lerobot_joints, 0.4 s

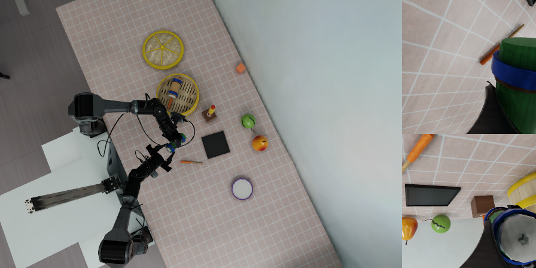R joints 60 99 -58 -71 29 -76, 297 27 127, 70 31 -65, -30 95 13, 48. L joints -19 107 -75 -47 57 -21, 340 44 115, 0 -64 -76, 45 -68 58, 38. Camera 407 -88 1199, 5 11 -99, 91 -42 0
{"right_j1.pos": 59.8, "right_j2.pos": 98.8, "right_j3.pos": -57.6, "right_j4.pos": -70.7, "right_j5.pos": 29.4, "right_j6.pos": -76.3, "right_grip.pos": 48, "left_j1.pos": -18.6, "left_j2.pos": 107.4, "left_j3.pos": -75.4, "left_j4.pos": -46.5, "left_j5.pos": 56.8, "left_j6.pos": -20.6, "left_grip.pos": 38}

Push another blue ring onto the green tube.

{"right_j1.pos": 59.8, "right_j2.pos": 100.0, "right_j3.pos": -56.8, "right_j4.pos": -77.2, "right_j5.pos": 29.4, "right_j6.pos": -69.5, "right_grip.pos": 41, "left_j1.pos": -18.7, "left_j2.pos": 107.8, "left_j3.pos": -76.0, "left_j4.pos": -46.4, "left_j5.pos": 57.8, "left_j6.pos": -20.3, "left_grip.pos": 32}
